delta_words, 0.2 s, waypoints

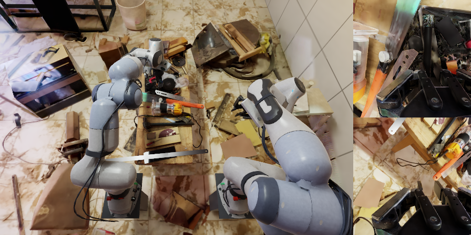R 306 867 502, -44 88 17, -62 -44 65, 30. L -124 1084 835, 0 97 -26, -28 25 93, 24. Camera 1118, 0 88 48, 100 0 0

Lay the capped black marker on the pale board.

R right 0 tipaway 0 open 1 L right 1 down 2 near 1 tipaway 2 tipleft 1 close 1
